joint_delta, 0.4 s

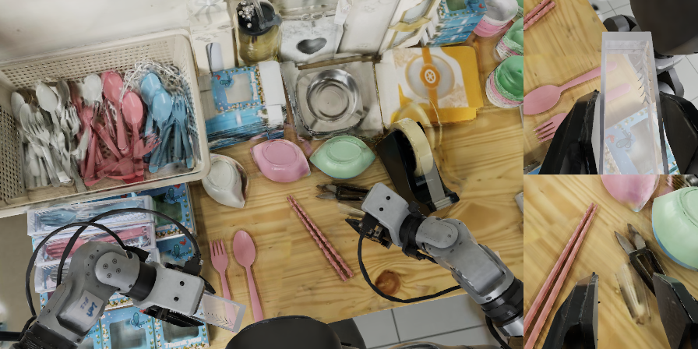R joints 6 -72 -13 -38 60 47 22, 237 -164 63, 50 52 -69, 73 -69 1, 39. L joints -81 102 -71 -33 -56 5 -78, 131 105 132, -40 -62 -68, -88 47 9, 42. Camera 106 23 907, 25 -5 -97, -18 -98 0

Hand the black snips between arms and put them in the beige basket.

R280464704550454556530499 L633661351599515212516458
